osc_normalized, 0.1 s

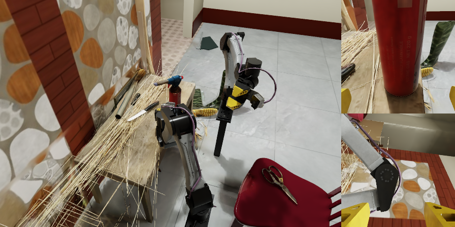R -25 2 743, 32 94 6, -17 0 99, 51. L 270 -135 482, 11 -99 -11, -99 -11 1, 94. Camera -30 757 1324, 24 -70 -67, -95 -32 0

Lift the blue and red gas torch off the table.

[0.000, 0.000, 0.000, 0.000, 0.000, 0.000, -0.11, 0.000, 0.000, 0.000, 0.000, 0.000, 0.000, -0.99]
